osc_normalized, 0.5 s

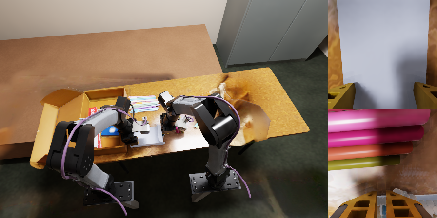R 273 -36 14, -2 30 -95, -100 -1 2, 5. L 246 104 41, -1 -32 -95, -100 1 0, 60. Camera -128 -14 854, 53 -3 -85, -10 -99 -2

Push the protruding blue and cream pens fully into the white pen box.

[-0.089, -0.132, 0.050, -0.227, -0.012, 0.130, 1.00, 0.000, 0.000, 0.000, 0.000, 0.000, 0.000, -0.30]
